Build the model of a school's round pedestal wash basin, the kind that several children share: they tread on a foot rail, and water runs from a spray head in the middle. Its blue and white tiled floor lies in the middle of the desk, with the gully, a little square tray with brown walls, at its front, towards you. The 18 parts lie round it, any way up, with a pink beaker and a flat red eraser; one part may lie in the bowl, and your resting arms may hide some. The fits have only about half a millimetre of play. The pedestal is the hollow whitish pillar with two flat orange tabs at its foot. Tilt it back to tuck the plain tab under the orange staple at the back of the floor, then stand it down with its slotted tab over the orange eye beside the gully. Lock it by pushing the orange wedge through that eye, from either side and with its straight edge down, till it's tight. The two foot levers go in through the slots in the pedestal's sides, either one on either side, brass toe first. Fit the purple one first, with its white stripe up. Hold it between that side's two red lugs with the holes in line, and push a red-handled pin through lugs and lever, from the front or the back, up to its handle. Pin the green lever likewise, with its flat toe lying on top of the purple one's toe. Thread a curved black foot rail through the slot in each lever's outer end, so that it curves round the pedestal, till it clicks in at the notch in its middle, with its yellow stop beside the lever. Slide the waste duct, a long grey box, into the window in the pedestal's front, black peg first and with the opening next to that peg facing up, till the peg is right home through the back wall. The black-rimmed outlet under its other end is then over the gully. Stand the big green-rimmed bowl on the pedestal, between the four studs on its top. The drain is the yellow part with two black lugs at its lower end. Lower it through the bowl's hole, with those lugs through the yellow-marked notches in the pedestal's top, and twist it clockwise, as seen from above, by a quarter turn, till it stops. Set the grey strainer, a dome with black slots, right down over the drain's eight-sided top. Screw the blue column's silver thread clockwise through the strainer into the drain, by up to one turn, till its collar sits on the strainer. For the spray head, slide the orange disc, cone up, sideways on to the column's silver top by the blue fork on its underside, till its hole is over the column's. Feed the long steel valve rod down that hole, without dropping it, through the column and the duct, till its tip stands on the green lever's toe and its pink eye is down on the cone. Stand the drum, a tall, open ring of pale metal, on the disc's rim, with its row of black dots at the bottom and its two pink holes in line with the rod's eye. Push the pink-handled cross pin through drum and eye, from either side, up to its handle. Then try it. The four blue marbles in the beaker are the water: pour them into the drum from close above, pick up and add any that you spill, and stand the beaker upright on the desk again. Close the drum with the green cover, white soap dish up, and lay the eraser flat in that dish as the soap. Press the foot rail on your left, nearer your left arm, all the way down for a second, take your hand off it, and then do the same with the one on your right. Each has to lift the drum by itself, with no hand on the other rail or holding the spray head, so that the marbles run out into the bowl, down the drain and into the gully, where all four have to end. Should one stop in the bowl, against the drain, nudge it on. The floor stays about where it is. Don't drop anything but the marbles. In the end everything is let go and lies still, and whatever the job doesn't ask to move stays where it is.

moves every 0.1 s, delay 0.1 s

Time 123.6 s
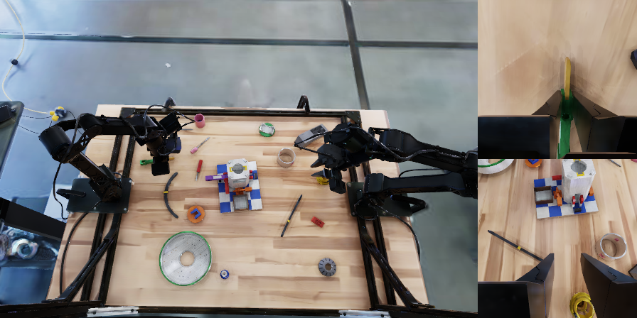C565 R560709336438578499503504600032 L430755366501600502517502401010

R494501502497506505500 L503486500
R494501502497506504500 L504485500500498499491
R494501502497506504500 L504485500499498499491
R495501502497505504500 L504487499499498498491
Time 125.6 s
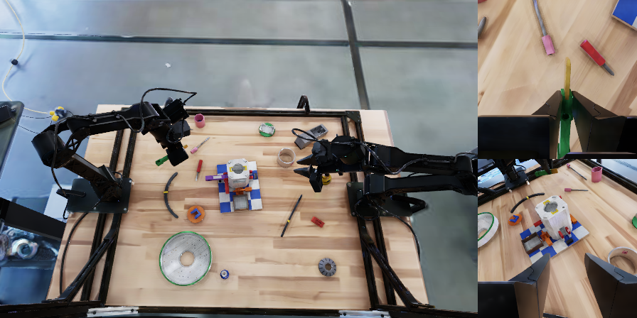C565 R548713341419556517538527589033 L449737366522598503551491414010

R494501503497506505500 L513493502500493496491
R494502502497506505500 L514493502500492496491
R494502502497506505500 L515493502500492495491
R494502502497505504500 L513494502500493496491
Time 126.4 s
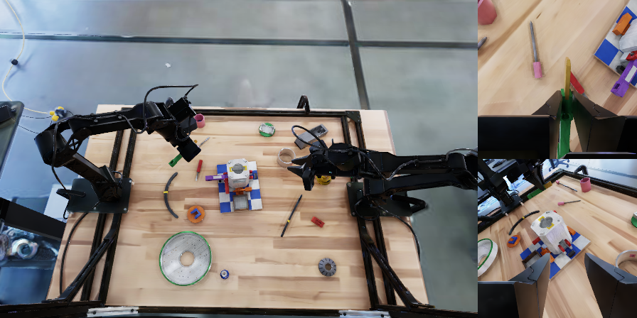C565 R544714344416547527547538579033 L460732367532595507565484426010

R495502502498506504500 L513494502500493496491
R495501502498506504500 L514493502499493496491
R495501502497505504500 L514494502499493496491
R495500503497506505500 L515493502500493495491
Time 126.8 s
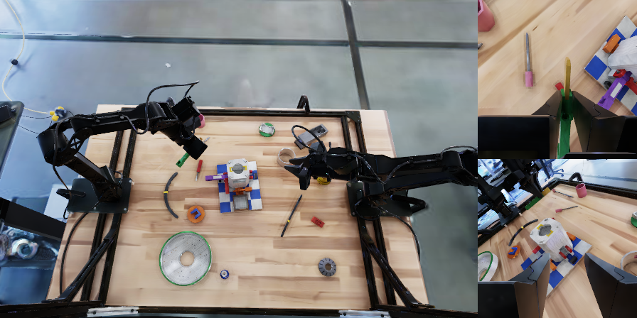C565 R542714344416543532550544574033 L465729368536593510571480432010

R495501503497506505500 L514493502500492495491
R495501502497506505500 L514493502500493496491
R495501503497506505500 L514493502499493496491
R496501502497506504500 L514494502499493496491
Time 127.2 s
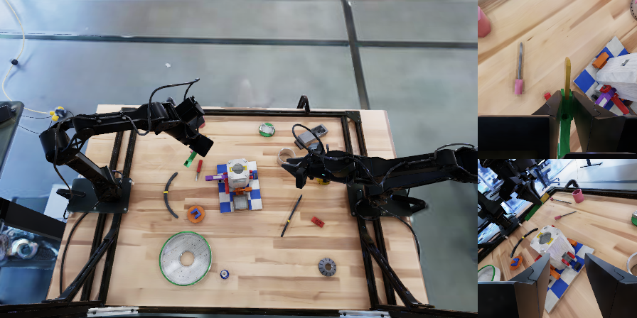C565 R540715345416538538553550569033 L471727368540591513576476439010

R496501502497505504500 L514494502499493496491
R495501502497505505500 L515493501500493495491
R495501503497506505500 L515493501500493495491
R497501502498504503500 L509497501500496497491
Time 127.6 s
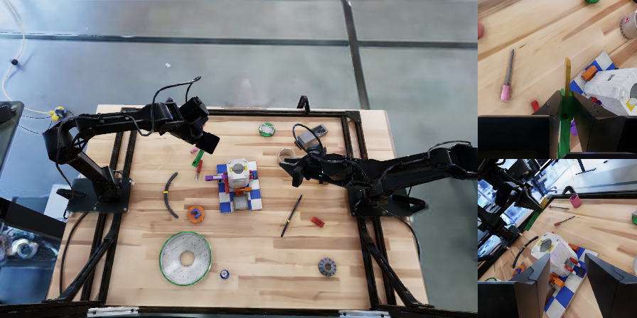C565 R538715346416534543555556562033 L476725369544588516580470447010

R497501501498503502500 L509497501499496497491
R496501502498504503500 L511495501499494497491
R495501502498505504500 L514494502499493496491
R495501502497506505500 L515493501499493495491
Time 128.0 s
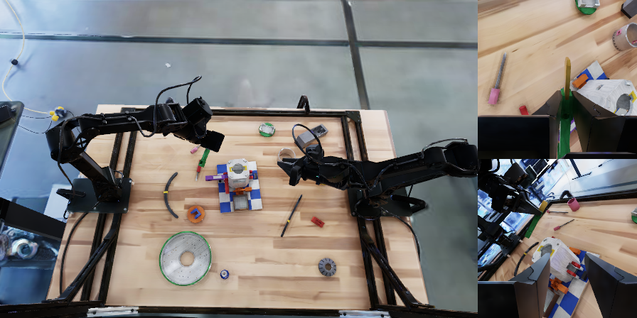C565 R536715347417532546555560558033 L480723369546587519582466454010

R495501503497506505500 L514494501499493495491
R498501502498504503500 L509495501500496497491
R498502501499503502500 L510496501499496497491
R497502501499503502500 L512496501499495497491
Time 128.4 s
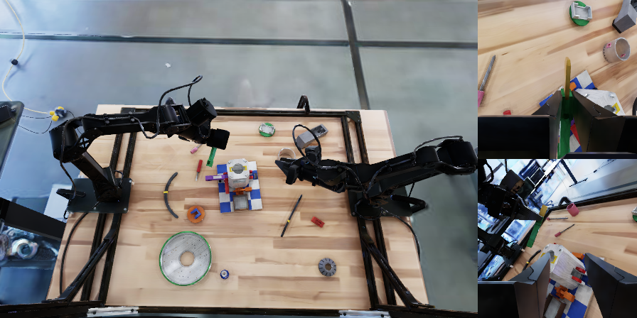C565 R535716348419529551556564553033 L485721369549585521583462459010

R496502501498503502500 L514495501499493496491
R496501502498504503500 L515494500499493495491
R496501502498504503500 L515493500499493495491
R498501501499502502500 L509495501499496497491
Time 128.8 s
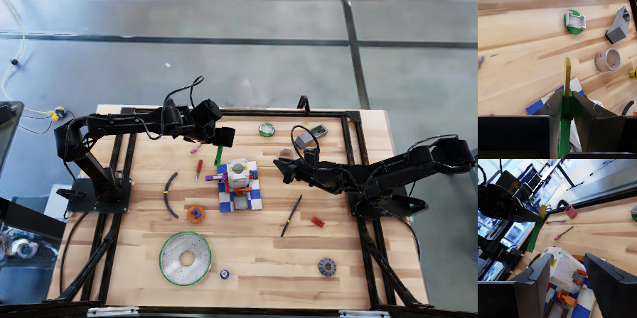C565 R533716349420527554556567549033 L490719369552582525584456468010

R498501501499502501500 L509496501499496497491
R498502501499502501500 L512496502499495496491
R497502501499502502500 L515495501499493495491
R497501502499503502500 L515494501499493495491
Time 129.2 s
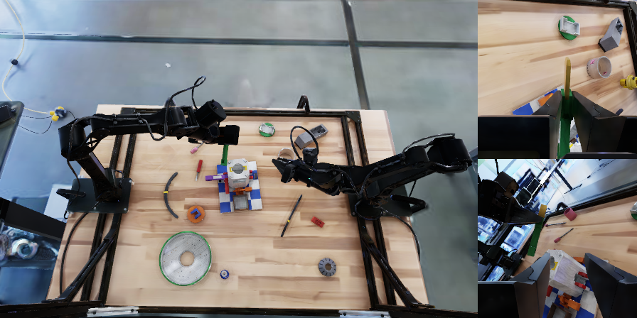C565 R532716349421526556555569546033 L495718369554580527584452475010

R497501501499503502500 L515494501499493495491
L510497500499496497491
L510497501499496497491
L512496502499494496491
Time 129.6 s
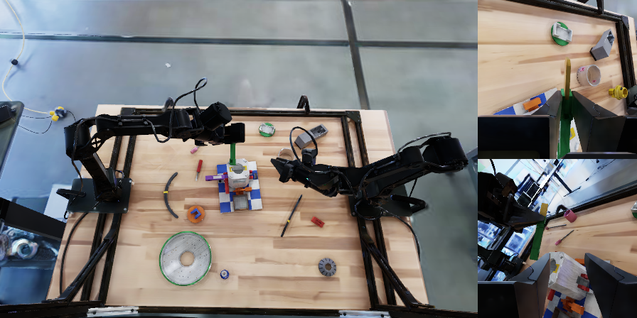C565 R532717349422525558555571544033 L499716369555578530583448481010

L515496501499493496491
L515496501499493496491
L512497501500495497491
L511498501500495497491
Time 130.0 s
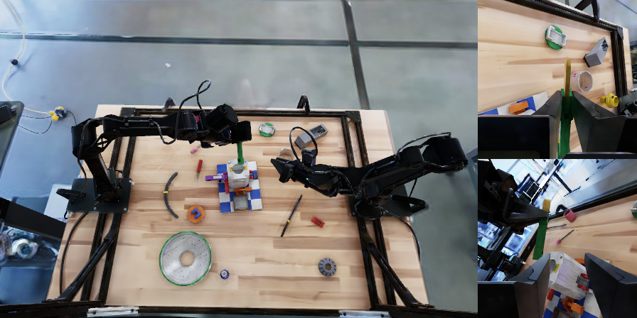C565 R532717349422525558555570544033 L505715370556575534582444489010

L511498502500495496491
L511498501499495497491
L511497501499495497491
L508498502500496498491
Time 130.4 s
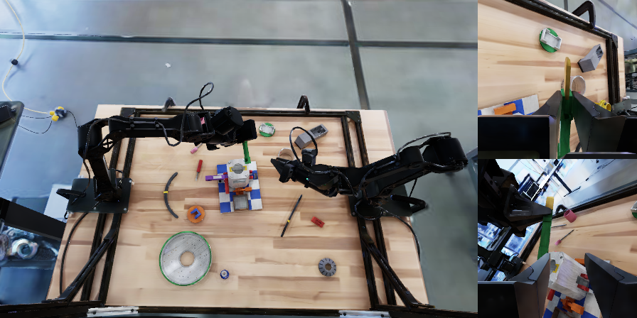C565 R532717349422525558555571544033 L509715370557573537580440495010

L508500501500497498491
L508500501500497498491
L508499501500497498491
L506499501500497498491
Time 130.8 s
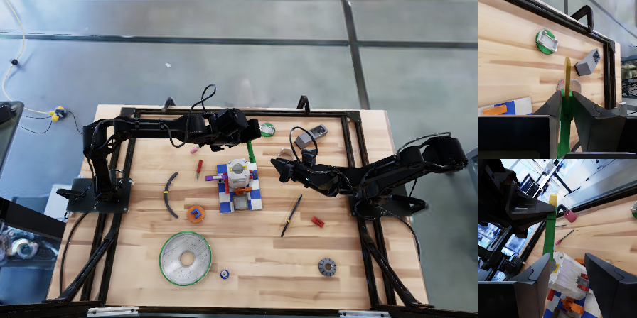C565 R532717349422525558555571544033 L511715370557572540579439499010

L506498502500497498491
L504499501
L505499501500498499491
L505500501500498499491
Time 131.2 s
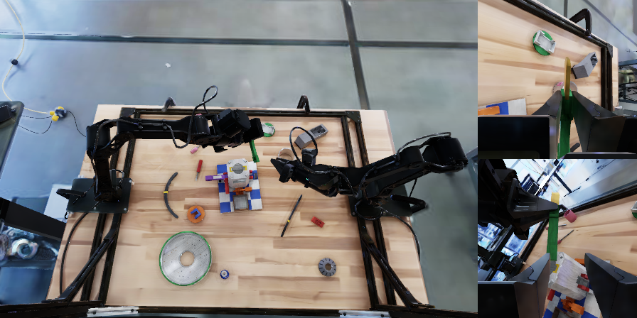C565 R532717349422525558555571544033 L513715371557571541578438501010

L505501501500498499491
L505501502500497499491
L506499501500497498491
L504500501
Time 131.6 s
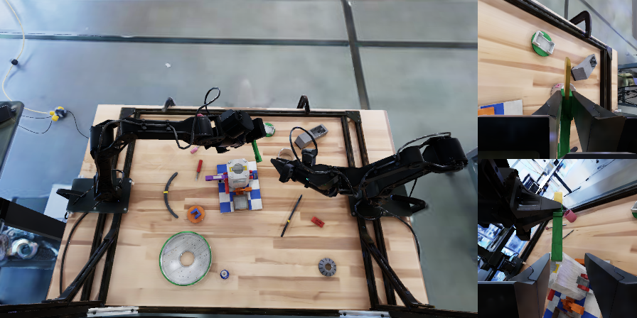C565 R532717349422525558555571544033 L515715371556571543577437504010

L503500501
L504500501500498499491
L505500502
L505501501500497499491
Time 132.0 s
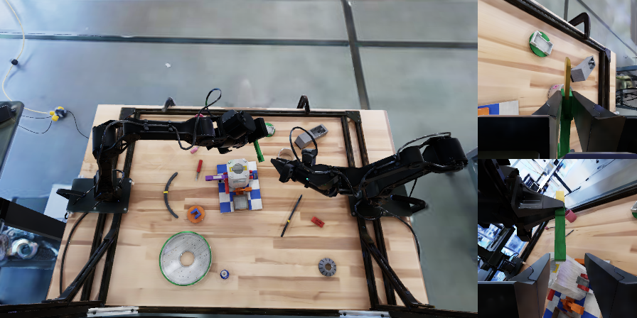C565 R532717349422525558555571544033 L516715371556570545576436505010

L503500501
hold
hold
hold
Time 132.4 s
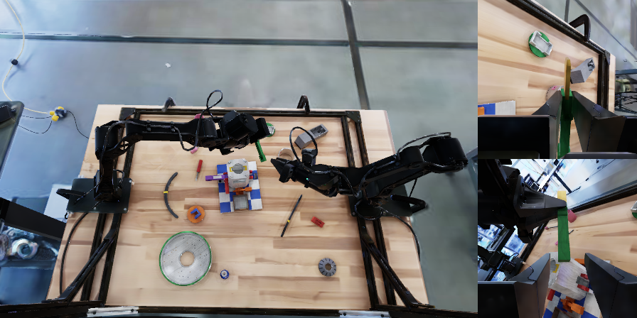C565 R532717349422525558555571544033 L517716371555570546576435507010

hold
R497501503
R493501505
R490501506
R490501507
R490501507
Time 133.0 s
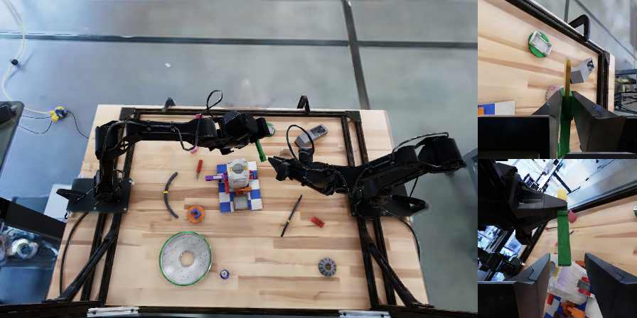C565 R529718352422525558555571544033 L517715371555570546576435507010

R494501504
R494501504500500501500
R494501504
R493501505
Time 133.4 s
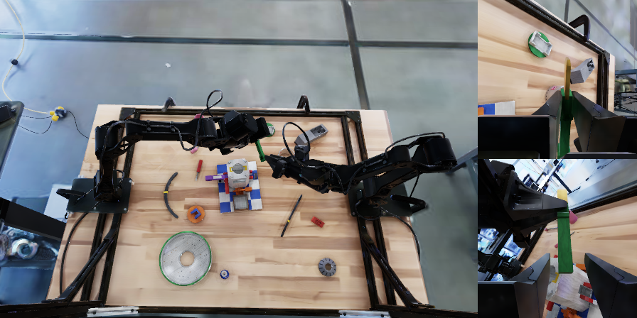C565 R526718354422524558555571544033 L517715372555570546576435507010

R495501504
R495501503
R495501503
R495500503
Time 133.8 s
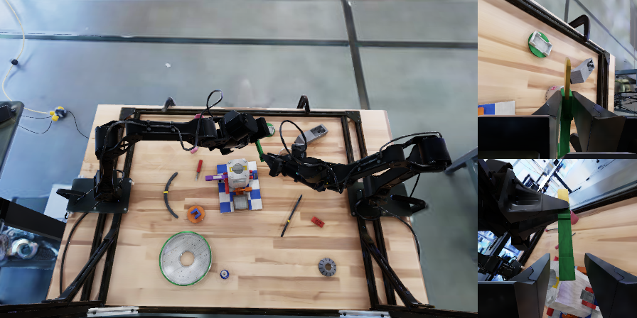C565 R524719355422525558555571544033 L517715372555570546576435507010

R496500502
R497500501
R497500502
R496500502
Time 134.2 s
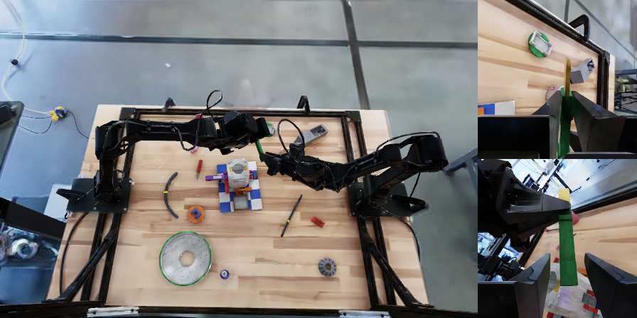C565 R523719356422525558555571544033 L517715372555570546576435507010

R496500503
R496500503
R496500502
R496501502
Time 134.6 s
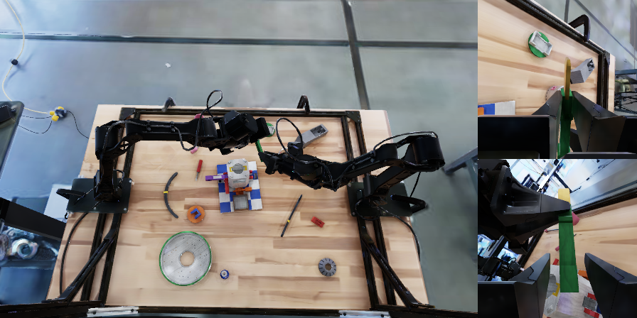C565 R521720357422525558555571544033 L517715372555570546576435507010

R496501502
R496500503
R496500504
R497499502
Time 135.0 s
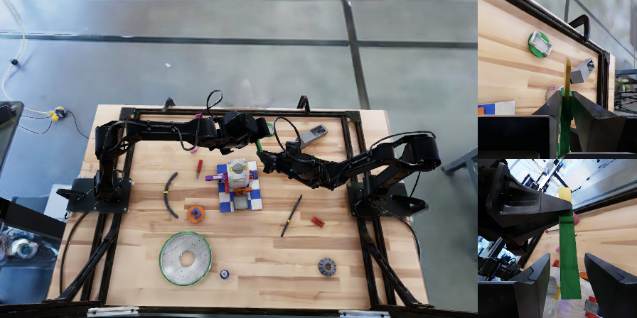C565 R520720358422525558555571544033 L517715372555570546576435507010

R499500501501499500467
R499500500501499500467
R500501500500500500478
R500500500500500501485
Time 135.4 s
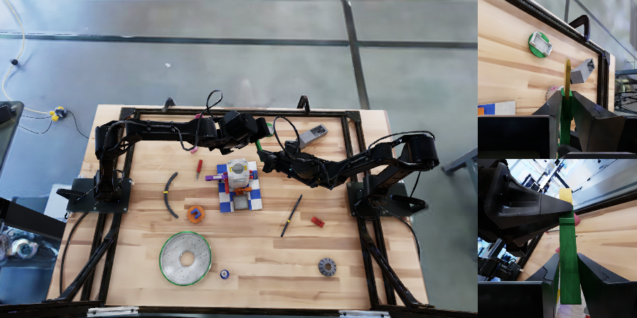C565 R520720358422524557555571545016 L517716372555570546576435507010

R500500500500500500485
R500500500500500500485
hold
hold
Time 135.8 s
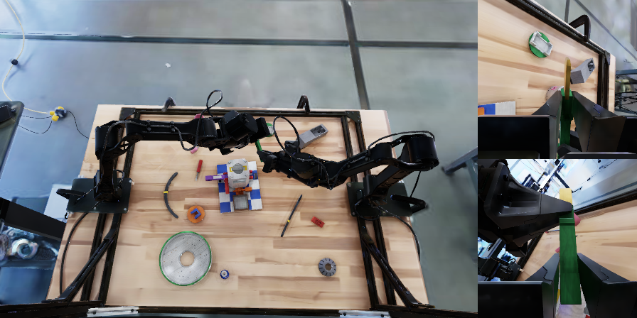C565 R520720358422524557555571545016 L517716372555570546576435507010

hold
hold
L500500500500500500514
L500501500500501500509
L500500500500500500507
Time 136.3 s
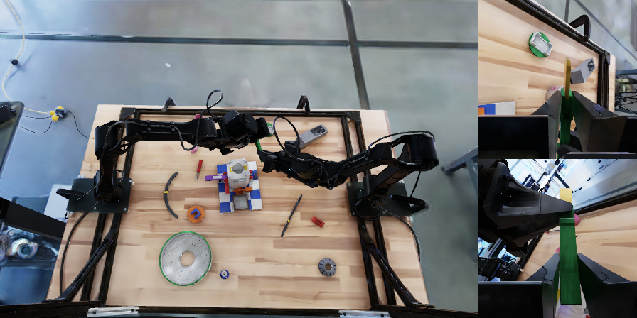C565 R520720358422524557555571545016 L517715372556570545576435506019

hold
hold
hold
hold
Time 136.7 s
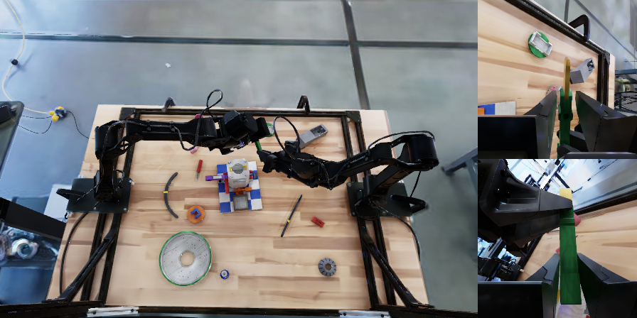C565 R520720358422524557555571545016 L517715371555570545576435506019

hold
L498499499
L497496497
L491490494
L487484490
L483480486
L481478484
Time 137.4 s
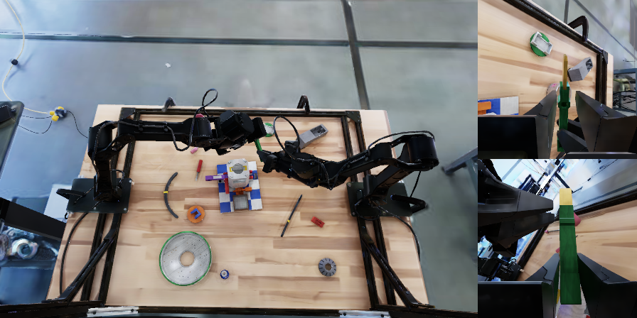C565 R520720358422524557555571545016 L513710368556570546576435506019

L487487490
L495495498
hold
hold
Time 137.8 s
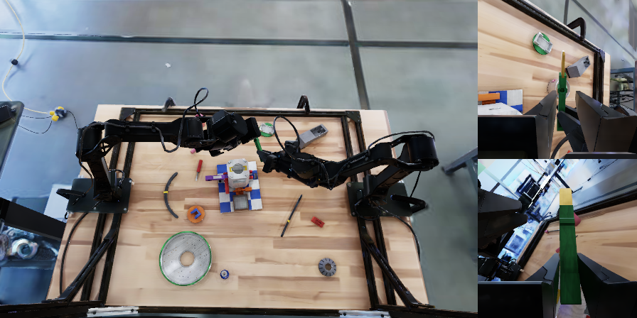C565 R520720358422524557555571545016 L509706365555570546576435506019

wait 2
L498501499502503503500
L497502500503505505500
L495503500505509508500
L493505500507512511500
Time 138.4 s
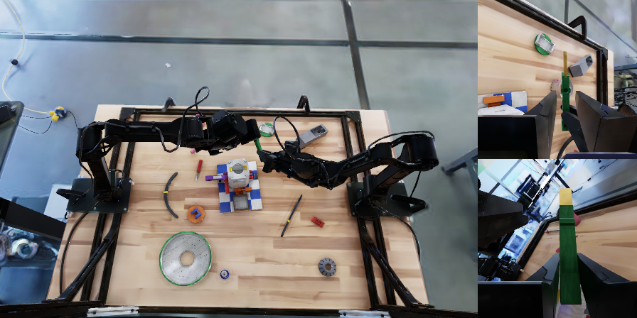C565 R520720358422524557555571545016 L508707365554571545580440499019

L493506499508514513500
L492506500508514512500
L492507500507514512500
L492508501507514512500
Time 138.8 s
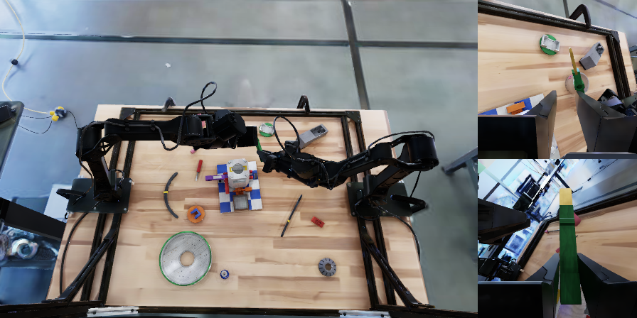C565 R520720358422524557555571545016 L505709365551575542586455477019

L493507500507514512500
L493507500507515512500
L492507500507515512500
L492507500506515512500
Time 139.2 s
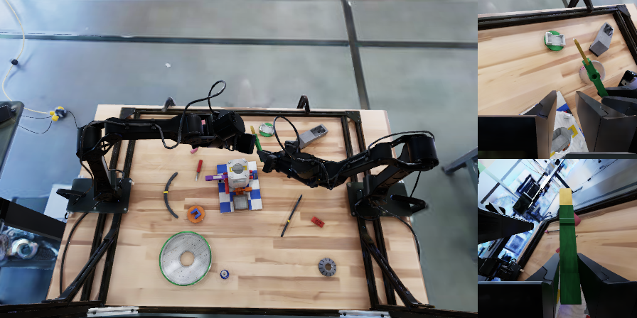C565 R520720358422524557555571545016 L502712365546579540585473455019

L492507500506515512500
L493507501506515511500
L493507500505516510500
L492508500505516511500
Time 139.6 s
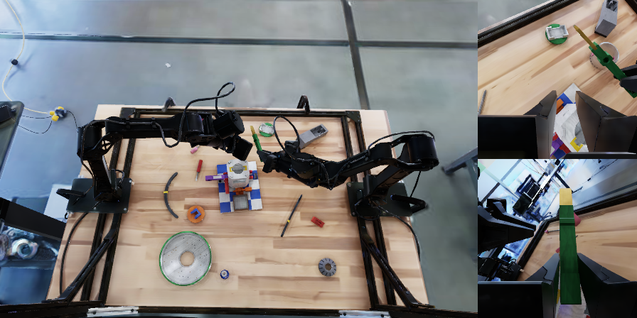C565 R520720358422524557555571545016 L500715366542583537576490436019

L492508499505516511500
L492506500505516511500
L492507500504517510500
L492507500504517510500
